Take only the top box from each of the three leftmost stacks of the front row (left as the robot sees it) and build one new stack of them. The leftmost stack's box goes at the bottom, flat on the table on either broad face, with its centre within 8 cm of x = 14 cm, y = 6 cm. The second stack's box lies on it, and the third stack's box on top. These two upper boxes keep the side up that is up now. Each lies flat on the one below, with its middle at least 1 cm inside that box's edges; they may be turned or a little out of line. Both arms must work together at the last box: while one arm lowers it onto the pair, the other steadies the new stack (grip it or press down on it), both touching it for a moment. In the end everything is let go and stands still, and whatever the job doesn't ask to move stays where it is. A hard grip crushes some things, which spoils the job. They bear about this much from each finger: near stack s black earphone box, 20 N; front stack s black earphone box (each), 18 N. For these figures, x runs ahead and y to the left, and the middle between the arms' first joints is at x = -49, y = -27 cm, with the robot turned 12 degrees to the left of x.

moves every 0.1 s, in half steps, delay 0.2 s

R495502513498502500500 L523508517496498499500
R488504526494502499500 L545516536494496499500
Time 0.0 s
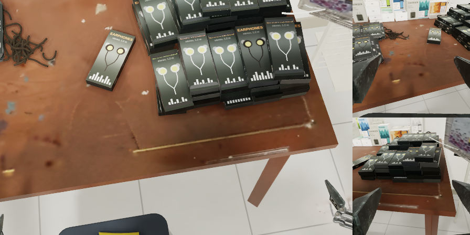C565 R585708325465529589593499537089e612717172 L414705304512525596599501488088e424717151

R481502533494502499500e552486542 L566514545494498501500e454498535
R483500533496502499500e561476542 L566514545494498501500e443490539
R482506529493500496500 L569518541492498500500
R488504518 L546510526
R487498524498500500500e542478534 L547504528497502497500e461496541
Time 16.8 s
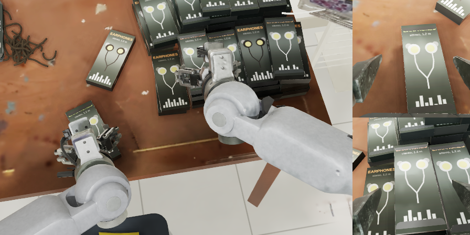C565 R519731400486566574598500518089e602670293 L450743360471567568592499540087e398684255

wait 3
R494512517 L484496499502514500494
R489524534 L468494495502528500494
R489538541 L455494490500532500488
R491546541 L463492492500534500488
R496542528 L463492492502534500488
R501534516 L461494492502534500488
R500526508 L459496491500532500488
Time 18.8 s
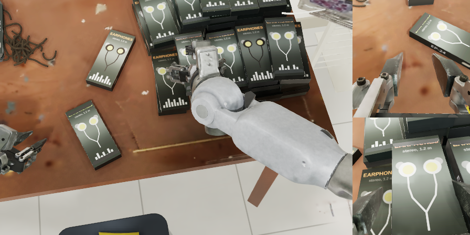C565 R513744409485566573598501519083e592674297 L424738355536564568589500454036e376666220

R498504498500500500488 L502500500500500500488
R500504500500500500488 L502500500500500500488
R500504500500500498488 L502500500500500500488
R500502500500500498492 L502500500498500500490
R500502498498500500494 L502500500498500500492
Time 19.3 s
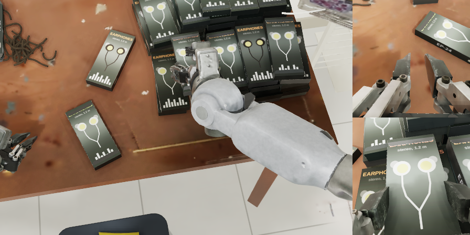C565 R513744409485566574598501519065e592675296 L422739355536564568589500454017e376665220

R500502498498500500494 L502500502500500500493
R502500500500500500494 L500500500500500500495
R500500500500500500504
hold
hold
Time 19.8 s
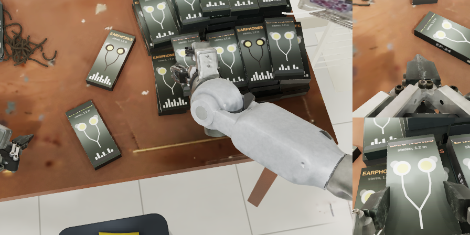C565 R513745409485566573598501519064e591675297 L423738355536564568589500454000e376665220

hold
R500488500
R500476500
R500468502
R499466504
R500470502
R500476502
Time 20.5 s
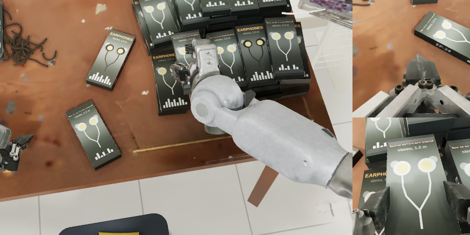C565 R513741409486567573598501519064e592673297 L423738355536564568589500454000e376665220

R500478502
R500480502
R500478502
R500480500
R500486502e502484502
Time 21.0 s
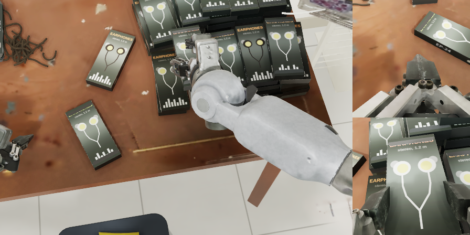C565 R513737409486567573598501519064e593671297 L423738355536564568589500454000e376665220

R500492502e500486502
R502494502
R500496502
R500496502
hold
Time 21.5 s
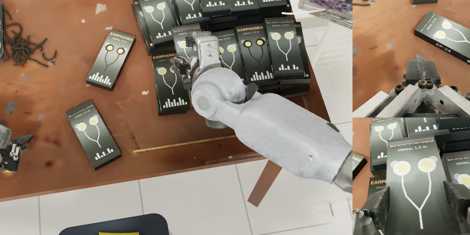C565 R513735409486567573598501519064e593669297 L423738355536564568589500454000e376665220

hold
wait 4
R475504482500498500500
R452508465500494500500
R432512453500488500500
R432514453500488500500
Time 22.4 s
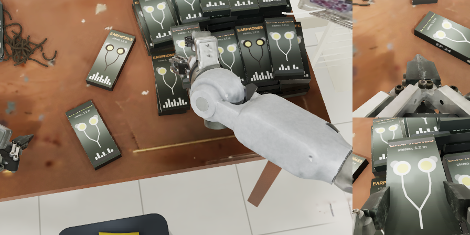C565 R511734408485566573598501519064e592669297 L423738355536564568589500454000e376665220

R436514454500488500500
R459510471498492500500
R461510471498492498500
R452510465500490498500
R434512453500488500500
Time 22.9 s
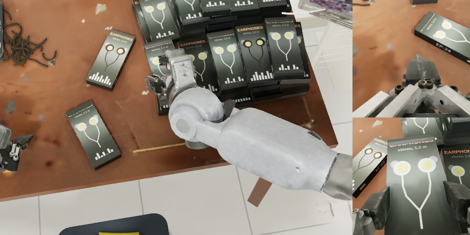C565 R497737398478566572596501528064e589671298 L423738355536564568589500454000e376665220

R456510466500492500500
R458510468500492500500
R450510465500490500500
R434514453498486500500
R456510466498492498500
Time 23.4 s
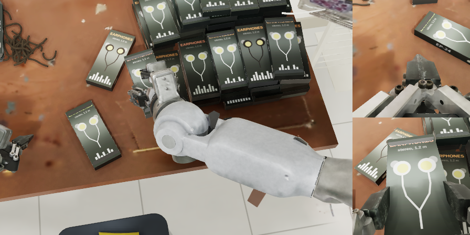C565 R485738390473566570594501535064e586672299 L423738355536564568589500454000e376665220

R458510468500492498500e482518500
R447510462500490500500e480520500
R435514451498488502500
R456508466500492500500
R460510469500492498500
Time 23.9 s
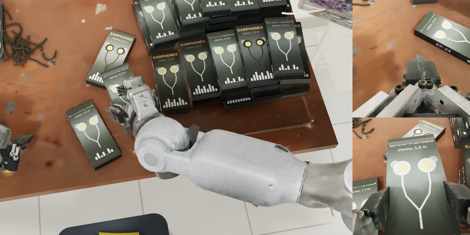C565 R472740381467566567590501543064e580675299 L423738355536564568589500454000e376665220

R451516463500492498500
R436518454498490500500
R458514468498494500500
R467526474
R461540471
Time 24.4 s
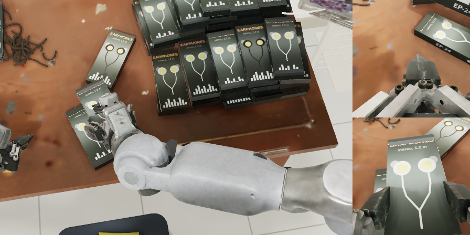C565 R460742372462566565587501550064e574677299 L423738355536564568589500454000e376665220

R460542467
R478544481e478538489
R495546497e488540487
R499540494
R497522495
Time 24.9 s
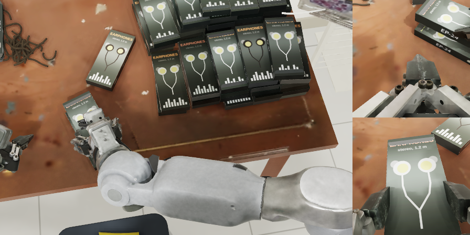C565 R453750368462566565587500550064e567682298 L423738355536564568589500454000e376665220

R496508499500500500525
R498506498500500500525
R500504498500500500519
R500504498500500500506
hold
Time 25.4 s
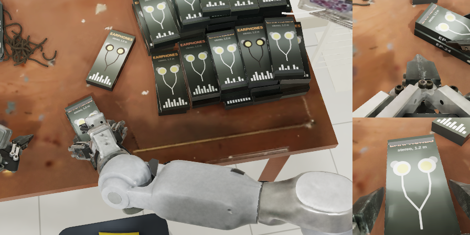C565 R452754367463567565587501549085e566685297 L423738355536564568589500454000e376665220

hold
hold
hold
R502462500
R505424503
R528402522502502500500
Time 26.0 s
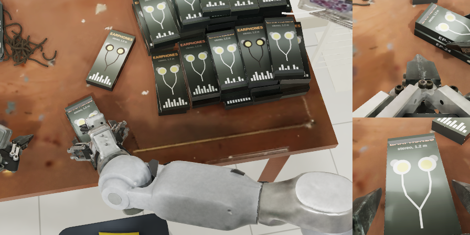C565 R453754367463567564587501550088e567685297 L423738355536564568589500454000e376665220

R552406536502504500500e548470506
R567440541502508500500e551482501
R565470539502510502500
R566488537500508500500
R542490523
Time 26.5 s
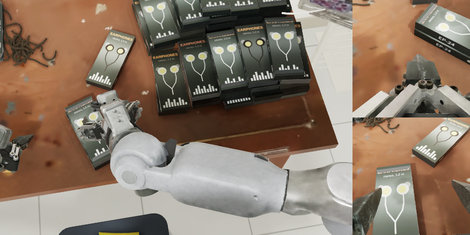C565 R463737373465567566589500547088e576679299 L423738355536564568589500454000e376665220

R542488525500506500500
R549490527500506502500
R568490537502508500500
R546494526500506500500
R540492523500506500500
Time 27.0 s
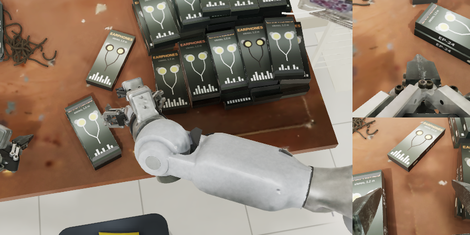C565 R476735380469567568591501541088e584677298 L423738355536564568589500454000e376665220

R551490529500508500500e527480498
R569490539500510500500e536478495
R545492528
R546494526500506500500
R553494530500506500500
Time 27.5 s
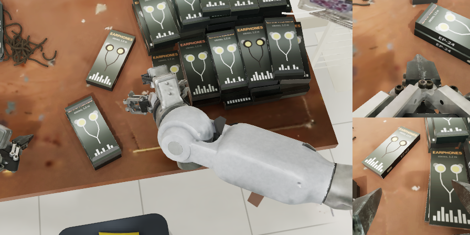C565 R489734387473567570593501536088e591674297 L423738355536564568589500454000e376665220

R569492539500508500500
R546492526500506500500
R546490526502506498500
R553490530502508500500
R572490538500510500500
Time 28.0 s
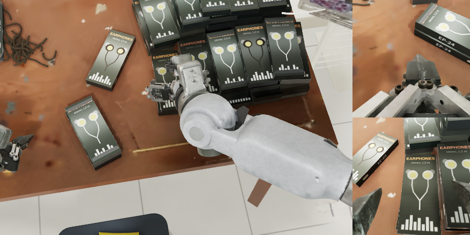C565 R501733393476567571595501531088e597673295 L423738355536564568589500454000e376665220

R547492527500506500500e517480497
R544492526500506500500e515478497
R553492532500506498500
R564492536500508498500
R549492527500506500500
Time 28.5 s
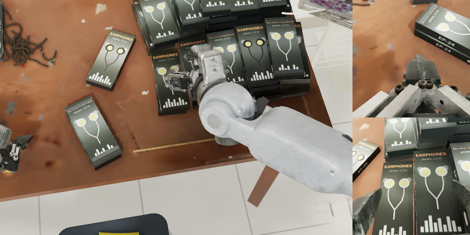C565 R513732399480567572597501526088e602670294 L423738355536564568589500454000e376665220

R537494520500506500500
R531494519
R527494516
R526494514500504500500
R522496513e504482501
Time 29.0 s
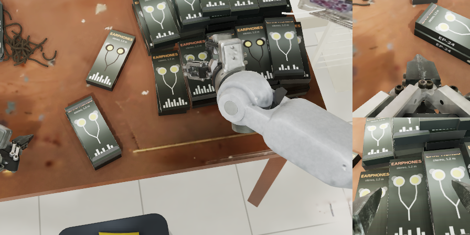C565 R523731405483567573598501522088e605668293 L423738355536564568589500454000e376665220

R516496510e502480502
R518492512
R516494510502504500500
R516496510
R511498506
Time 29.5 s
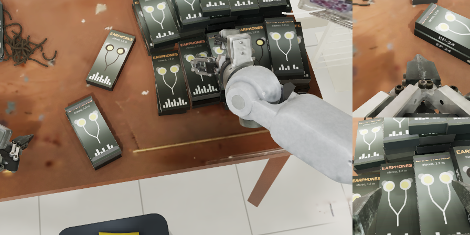C565 R528731407484567573598501520088e606666292 L423738355536564568589500454000e376665220

R507500504
Re500488502
Re498488502
R503496503
hold
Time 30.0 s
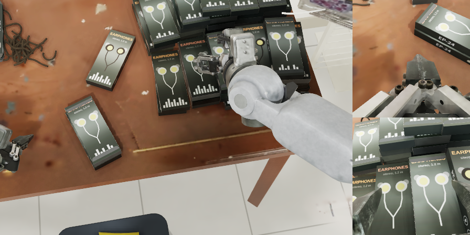C565 R529731408485566573598501519088e606665292 L423738355536564568589500454000e376665220

hold
hold
hold
hold
hold
R491506525
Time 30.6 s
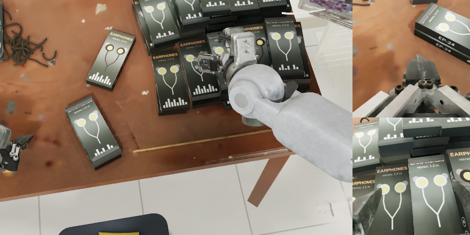C565 R529730408485566573598501519088e605664293 L423738355536564568589500454000e376665220

R483514550
R478518563
R478522565
R481522559
R484530556
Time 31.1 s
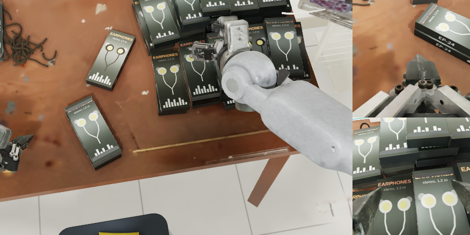C565 R526732418484566574598501519088e597665296 L423738355536564568589500454000e376665220

R484538558
R492532537
R499532514
R501536506
R500532500
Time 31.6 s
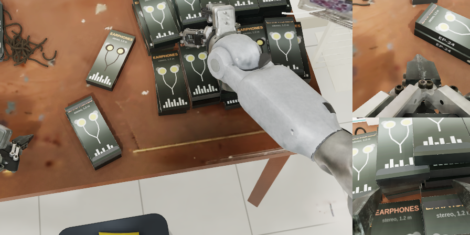C565 R522738431485566574598501519088e581668300 L423738355536564568589500454000e376665220

R499522494
R503510478
R504506462
R503506449
R501506447
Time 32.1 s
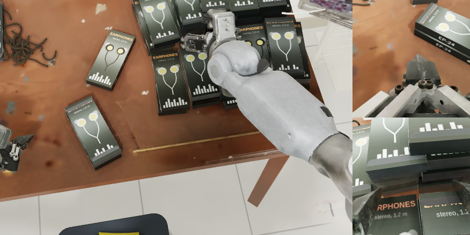C565 R523742429486566574598501518088e582670300 L423738355536564568589500454000e376665220

R499506449
R500506451
R499478467
R502450482
R509448467
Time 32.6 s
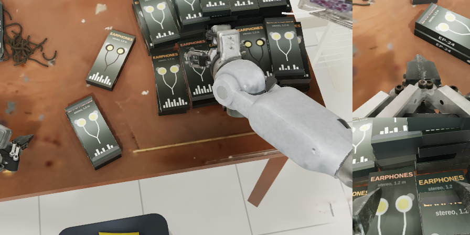C565 R525742418486566574598501519088e594669297 L423738355536564568589500454000e376665220

R516464444
R515484430
R514488427
R514490427
R516494426
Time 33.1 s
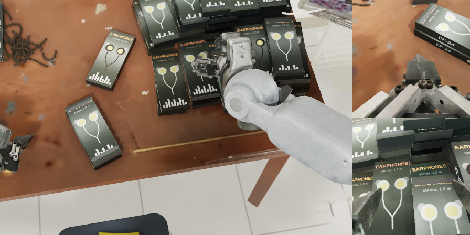C565 R529734406486566574598501518088e606666292 L423738355536564568589500454000e376665220

R509498451
R511500449
R519500441
R522502437
R515502450
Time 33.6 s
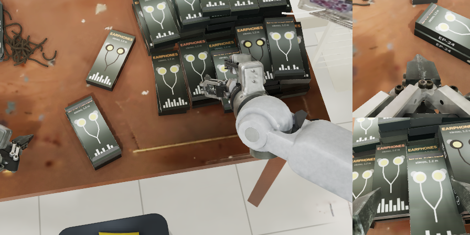C565 R533732392486566574598501519088e617665286 L423738355536564568589500454000e376665220

R517504461e528512475
R517506467e525514477
R516508473
R511506478
R510502482
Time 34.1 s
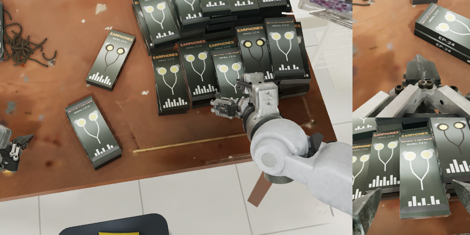C565 R538733382485566574598501519088e624666279 L423738355536564568589500454000e376665220

R509502486
R509504486
R509504486
R509504486
R506504489
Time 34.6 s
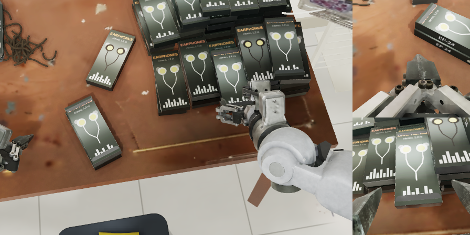C565 R541733378485566574598501519088e628666276 L423738355536564568589500454000e376665220

R501504494
R499504496
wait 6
R496516511
R493534523500504500500
R494548529
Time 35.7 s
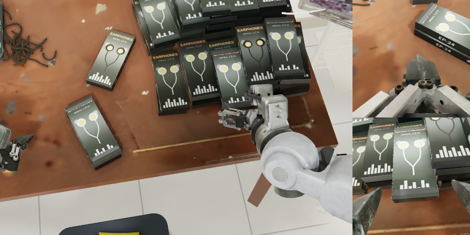C565 R542734377485566574598501519088e628667276 L423738355536564568589500454000e376665220

R493550531498504500500
R497542526498504500494
R496532520500500500494
R498516510500500500488
R503506503498500500488
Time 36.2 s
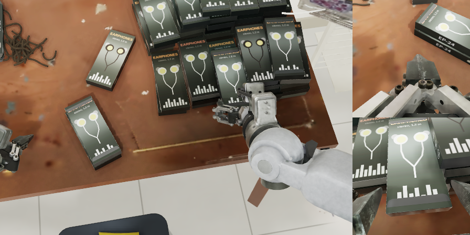C565 R540744383487566574599501516085e623670280 L423738355536564568589500454000e376665220

R500500502500500500488e500510498
R502498502500500500488e500510498
R502502500500500500488
R502500500500500500488
R502500500500500500494
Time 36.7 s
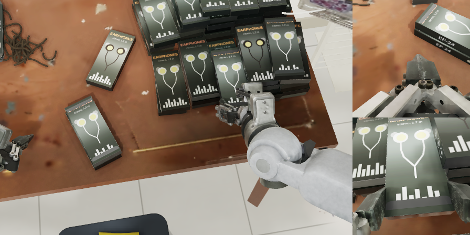C565 R540745384487566574599501517069e622672280 L423738355536564568589500454000e376665220

R502500500500500500494
R498500498498500508494
R495500495497500516504
R491500486498502510500
R482502478
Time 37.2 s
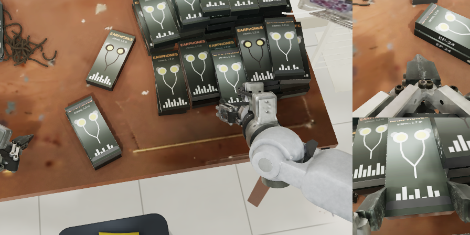C565 R540745384484566573598505517069e623672279 L423738355536564568589500454000e376665220

R473494472
R473488472
R474464476501498494500
R476442480503498486500
R475452491504498491500
